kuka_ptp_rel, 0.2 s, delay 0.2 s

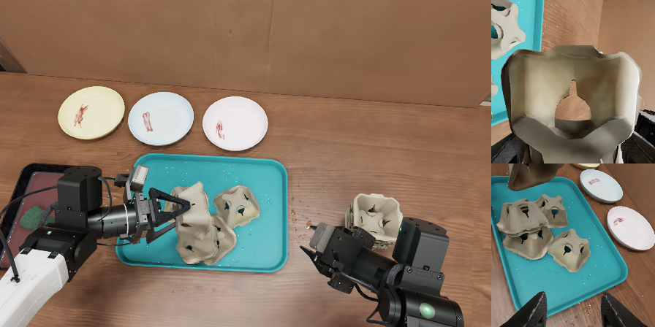R joints -9 52 44 -45 -50 -67, 237 -158 236, 51 69 -51, 86 -40 33, 37. L joints -4 70 38 -10 57 -50, 280 88 200, 33 -87 -36, 10 -35 93, 62. Camera 51 -42 847, 47 2 -88, 7 -100 2

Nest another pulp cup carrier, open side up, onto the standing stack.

R: PTP_REL {A1 2.50, A2 -2.97, A3 -3.11, A4 3.28, A5 -4.80, A6 6.00}
R: GRIP(37.9)
L: PTP_REL {A1 -3.58, A2 -1.16, A3 -5.35, A4 15.75, A5 -0.82, A6 -10.31}
L: GRIP(20.9)
